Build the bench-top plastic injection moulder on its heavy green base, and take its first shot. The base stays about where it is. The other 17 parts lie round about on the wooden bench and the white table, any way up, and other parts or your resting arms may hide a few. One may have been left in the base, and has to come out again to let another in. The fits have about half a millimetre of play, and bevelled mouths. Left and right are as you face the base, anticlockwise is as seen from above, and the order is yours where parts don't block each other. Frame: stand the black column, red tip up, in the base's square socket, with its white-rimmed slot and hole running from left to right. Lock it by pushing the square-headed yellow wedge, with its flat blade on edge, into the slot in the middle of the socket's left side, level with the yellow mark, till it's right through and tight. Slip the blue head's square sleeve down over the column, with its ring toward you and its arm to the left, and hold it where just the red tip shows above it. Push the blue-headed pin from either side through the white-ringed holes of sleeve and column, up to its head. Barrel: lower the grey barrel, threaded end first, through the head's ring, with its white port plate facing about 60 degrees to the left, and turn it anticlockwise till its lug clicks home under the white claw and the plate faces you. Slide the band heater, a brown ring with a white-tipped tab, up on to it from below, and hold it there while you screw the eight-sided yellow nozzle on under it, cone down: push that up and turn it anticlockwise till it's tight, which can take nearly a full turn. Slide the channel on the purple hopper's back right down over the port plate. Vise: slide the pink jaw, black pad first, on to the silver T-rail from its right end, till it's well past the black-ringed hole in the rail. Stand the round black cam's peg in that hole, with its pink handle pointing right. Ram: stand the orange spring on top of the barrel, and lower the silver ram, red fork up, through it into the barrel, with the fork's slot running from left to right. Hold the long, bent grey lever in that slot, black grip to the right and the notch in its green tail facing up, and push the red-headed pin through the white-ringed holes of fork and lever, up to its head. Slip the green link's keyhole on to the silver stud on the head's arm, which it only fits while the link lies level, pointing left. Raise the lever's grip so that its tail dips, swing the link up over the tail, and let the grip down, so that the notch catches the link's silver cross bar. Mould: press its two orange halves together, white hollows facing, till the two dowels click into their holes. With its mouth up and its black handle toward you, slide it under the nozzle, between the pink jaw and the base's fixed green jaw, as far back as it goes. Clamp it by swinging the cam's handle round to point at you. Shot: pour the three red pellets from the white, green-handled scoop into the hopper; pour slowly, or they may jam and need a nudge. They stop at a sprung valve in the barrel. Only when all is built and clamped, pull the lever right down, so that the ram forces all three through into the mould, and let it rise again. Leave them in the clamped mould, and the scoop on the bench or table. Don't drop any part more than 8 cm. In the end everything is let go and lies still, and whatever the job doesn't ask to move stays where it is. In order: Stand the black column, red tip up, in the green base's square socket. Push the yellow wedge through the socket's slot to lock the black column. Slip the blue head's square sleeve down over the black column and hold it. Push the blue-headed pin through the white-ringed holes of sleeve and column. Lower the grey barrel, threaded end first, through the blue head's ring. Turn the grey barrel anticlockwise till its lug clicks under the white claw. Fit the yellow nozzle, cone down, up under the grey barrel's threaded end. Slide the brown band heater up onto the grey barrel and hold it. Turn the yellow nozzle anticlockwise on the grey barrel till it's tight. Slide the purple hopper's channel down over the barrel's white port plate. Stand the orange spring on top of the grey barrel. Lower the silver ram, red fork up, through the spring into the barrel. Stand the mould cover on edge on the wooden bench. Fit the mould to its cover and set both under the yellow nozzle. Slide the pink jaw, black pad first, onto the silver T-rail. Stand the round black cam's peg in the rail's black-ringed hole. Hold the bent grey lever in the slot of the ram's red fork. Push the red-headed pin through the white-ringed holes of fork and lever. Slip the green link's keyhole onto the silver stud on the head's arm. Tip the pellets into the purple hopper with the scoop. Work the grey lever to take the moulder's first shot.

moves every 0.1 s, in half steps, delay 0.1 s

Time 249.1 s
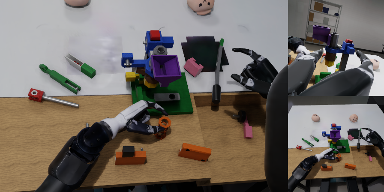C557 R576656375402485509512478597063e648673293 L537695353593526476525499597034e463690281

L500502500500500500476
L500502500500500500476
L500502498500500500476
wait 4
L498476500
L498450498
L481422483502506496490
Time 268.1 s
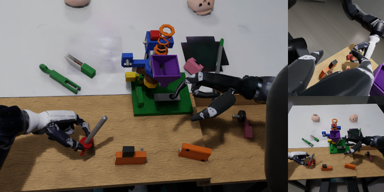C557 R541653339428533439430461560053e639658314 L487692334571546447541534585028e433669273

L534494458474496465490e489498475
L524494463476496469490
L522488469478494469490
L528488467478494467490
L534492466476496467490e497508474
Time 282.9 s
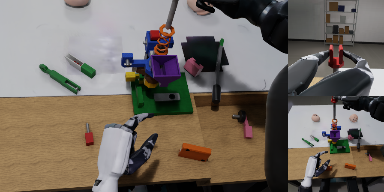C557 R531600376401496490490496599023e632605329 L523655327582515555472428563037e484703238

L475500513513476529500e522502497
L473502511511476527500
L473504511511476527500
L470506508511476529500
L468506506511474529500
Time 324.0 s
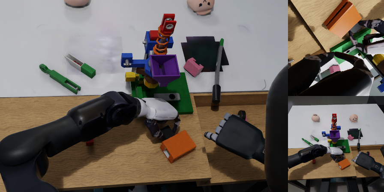C557 R564689341470581551411457516000e656665289 L542705349524591466585497552027e460661310

R442512501468508494500
R442510505470508495500
R445506511470510495500
R449506511474508495500e424532536
R455508512480506495500e429536522
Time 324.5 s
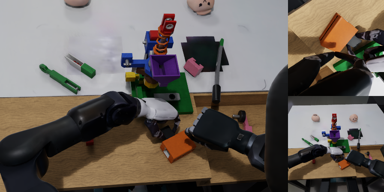C557 R555694342482594529411472536000e643672299 L542705349524591466585497552027e460661310

R460512504482504499500
R470508497488500499500
R484506499
R494510500e481526481
R498516500e483530473
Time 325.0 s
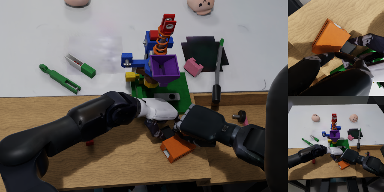C557 R549696343484597521411477540000e633677302 L542705349524591466585497552027e460661310

R496522494
R496524494
R500520500
R500512500
R500506498e494510492
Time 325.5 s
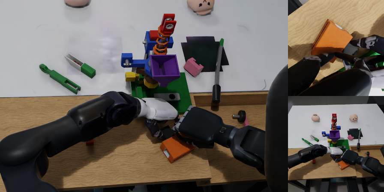C557 R549700343485597520412478541000e631681299 L542705349524591466585497552027e460661310

Re494508494
hold
hold
hold
hold
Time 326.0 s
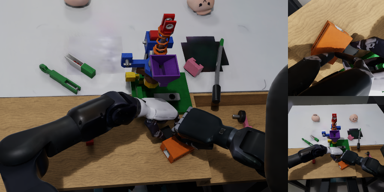C557 R549700343484597520412477541000e631681298 L542705349524591466585497552027e460661310

R500506502
R500510502
R500514500
R500514500
R500516498
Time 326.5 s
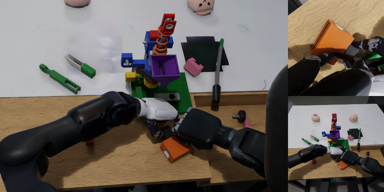C557 R549701344485597520412478541000e630682297 L542705349524591466585497552027e460661310

R500516498
R500516498 L502506500
R500516500 L500510500
R500516500 L502508500
R500518498 L500506500
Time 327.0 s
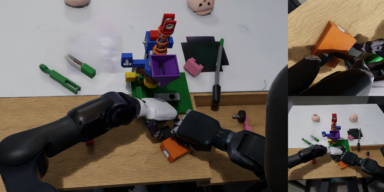C557 R549705344484597521412477541000e631683295 L542705350524591466585497552027e460661310

R502516498
R502512496
R502510496
R502510496
R502510496
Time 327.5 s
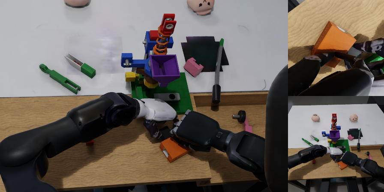C557 R549705344483596522412476541000e631683295 L541706350524591466585497553027e460661310

R500508496
R502508496
R502508498
R502508498
R500506498
R500506498
R502506498
R502506498
R502506498
R500506498
R502488496
R502468496
R504446494
R502428496
R514416507506502508500 L498480500
R523416513505504512500 L498460500
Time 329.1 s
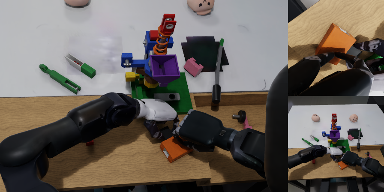C557 R550699341485597518411479541000e631682297 L542706350524591466585497552027e460661310

R545430526507510516500e532486494 L492458492496496494490
R556444535509512518500e541492476 L487460487495490488490
R561460531505514518500 L477472485493486488490
R563466527503514518500 L473490477489482487490
R565462531505514518500 L473498475485480485490
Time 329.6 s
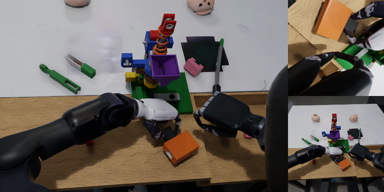C557 R560685348473593524420465548000e638679295 L542699345531588463583494556027e456661308

R565462531507514518500 L471506473485480483490
R565462531507514518500 L473506477485480485490
R565462529505514518500 L475506477481480485490
R565464529505514518500 L479504479483480485490
R541476516503508510500 L479502483479476485490
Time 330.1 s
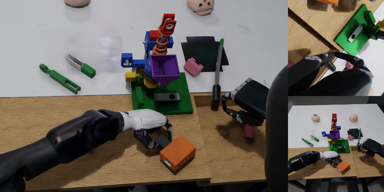C557 R574676356461587531433450555000e647676288 L538699340548577459573492568027e449666298

R518490505 L479498483475474483490
R502488498 L481498487473474483490
R498486500 L483498489473472485490
R496486500 L484498493471472487490
R496486500 L488494493471474485490
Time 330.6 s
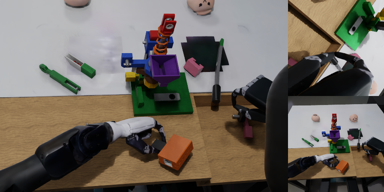C557 R579675358461586532436449557000e650675286 L535698337567560456555499583027e445671290

R498490500 L490494499473474485490
R500494500 L492494502473474487490
R500496500 L494492502471474487490e488494493
L496490502471474487490e480474507
L494488506472476491490
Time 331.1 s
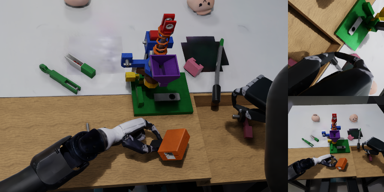C557 R579675358460586532436449557000e650675286 L533697337584539461535517592027e444674286

L489486513474476493490
L489480519476476493490
L491482518476476493490
L493482518476476493490
L493482516476476491490
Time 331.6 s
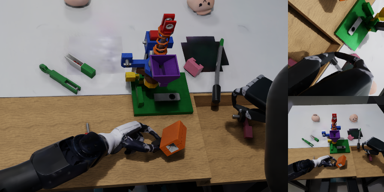C557 R579675357460586532436449557000e650675286 L533696338594522473518539590027e441667289

L495484514474476491490
L495486512472476493490e497478516
L497486512472478493490e497476520
L497482516476478493490
L497478522476476491490
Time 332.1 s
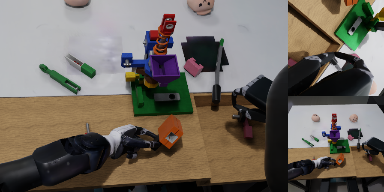C557 R579675357460586532436449557000e650675286 L532696340599510489502561579027e441664292

L499482518474476491490
L499486514472478491490e501470526
L503486512472478491490e500462532
L497482522474478493490
L497478528476478491490
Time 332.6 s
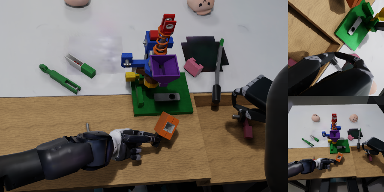C557 R579675357460586532436449557000e650675286 L532695342600503509492581559027e442661296

L497486524474478491490
L495492522472476491490e503468526
L497494520470476491490e505464528
L495488526474478493490
L495488530474478491490
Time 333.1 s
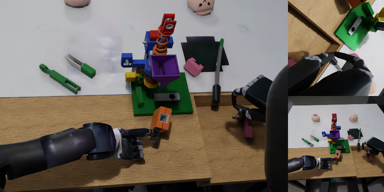C557 R579675357460586532436449557000e650675286 L531696345596501526490593535027e443657300

L495494528472478491490
L497498524473478489490
L497498522473478489490e507484514
L499496516484486493490e503480514
L499494518494494496490
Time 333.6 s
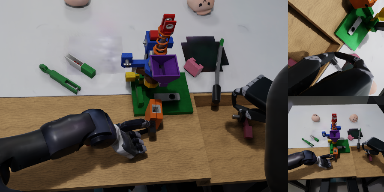C557 R579675357460586532436449557000e650675286 L528697350589504545492600506027e444655302

L499492520494494494490
L501496518492492494490
L501498518492492494490
L501500512494496496490
L500500508
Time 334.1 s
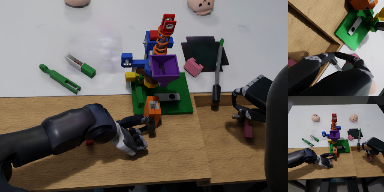C557 R579675357460586532436449557000e650675286 L528697352586504550496600500027e445654304

L500498504
hold
hold
hold
hold
hold
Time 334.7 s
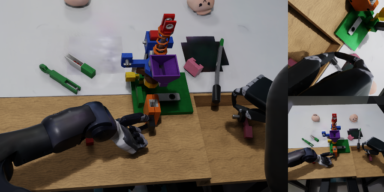C557 R579675357460586532436449557000e650675286 L528697354586504551497600499027e446654304

hold
L502496502
L504494506500500498490
L502496508
L501498510
L501498514
L501498518
L501498512
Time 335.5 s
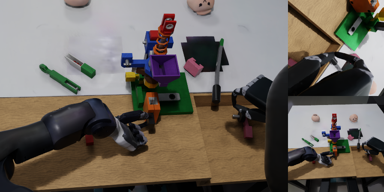C557 R579675357460586532436449557000e650675286 L528697356586503551497600498027e446654305

L501500510
L503498512
L503498512
L501498512
L501498512
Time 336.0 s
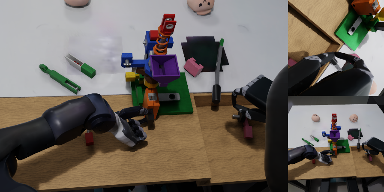C557 R579675357460586532436449557000e650675286 L528697359586503551497600498027e447653306

L501498512
L504498508
L504498502
hold
hold
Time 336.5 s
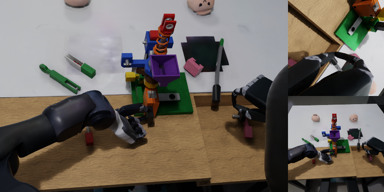C557 R579675357460586532436449557000e650675286 L527697361586504551497600498027e448653307

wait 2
L502500508
L499502518
L499502524
L497502526
L497502516
L497502514500498500490
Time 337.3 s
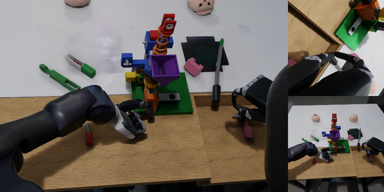C557 R579675357460586532436449557000e650675286 L527697364586503551497600499027e450653308

L497502514
L497504516
L497504516
L497504516
L497504518
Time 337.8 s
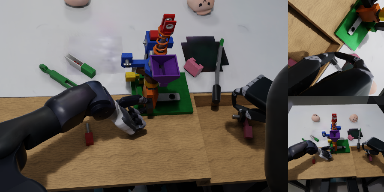C557 R579675357460586532436449557000e650675286 L527697368586502551498600499027e451652310

L497504512
L498504506
L498504502
L498504502
L498504504
L498502504
L498502504
L498502502
L498502502
L498502504
L498502502
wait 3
L498502502502498500530
L498502502500498500530
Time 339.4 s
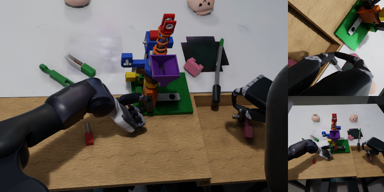C557 R579675357460586532436449557000e650675286 L527697369587502550498600498027e452652310

L500500502500498500521
L500500496500502500505
L500500496
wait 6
R493512528501500490540 L495500484
R483522553501502480540 L492500466
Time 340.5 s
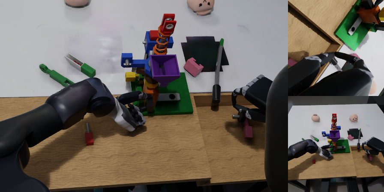C557 R578675358461586533435449557005e649675287 L528697369586502551499600499045e452652310

R479520567501502478540 L490502457
R473514569501500480540 L474502459502498504500
R474516573501502476532 L468500458504498506500
R475516569501502476516 L468498458
R473512569503502478505 L451490470509500510500
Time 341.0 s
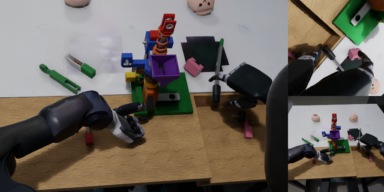C557 R575683372479592532428463559069e642672300 L526696360587501550498600501045e446652305

R472516571501502476500 L437478481517502519500
R475516565501502478500 L432474491517502519500
R473514565501502476500 L428468492519500519500
R471516569501504474500e445462561 L426464494521502521500
R471512559501502478500e447464555 L434468493519500519500e459444476
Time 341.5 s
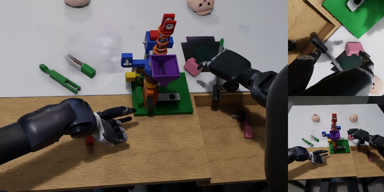C557 R572689386497595533424477561070e633668312 L516691355588505548488598513045e437648299

R473504565503502478500 L432464495519500521500e461440474
R473510569501504474500 L430456494523502523500
R475510557501504478500 L440458499521500517500
R463506552503502480500 L438464493519500519500
R467510550503502478500 L440466491519500519500
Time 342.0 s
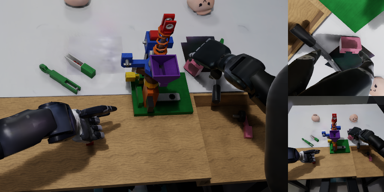C557 R569696401521593530424496565070e618660324 L501684353587512547472591530045e428636292

R468512546501502478500 L442466491517500519500
R471500529501500488500 L460478494509498512500e483462479
R477492513 L468482496507498510500e487464485
R488494503 L472478499511500511500
R496498502 L474474501512500509500
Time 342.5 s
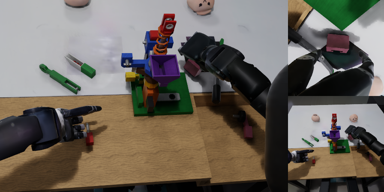C557 R564698408531590530425504567070e606655329 L491679351586517548461584539045e424629287

L478480499510498506500
L480484499508498504500
L482486499506500504500
L482488499506500506500
L484488497506500506500
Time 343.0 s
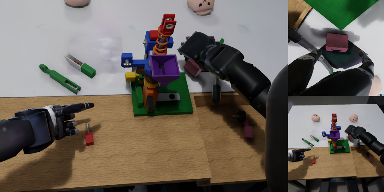C557 R564698408532590530425504566070e606655329 L487676351585518549458579544045e422626284

L486490497506500504500
L490492499
L494496500e500486500
Le500486502
L500492502
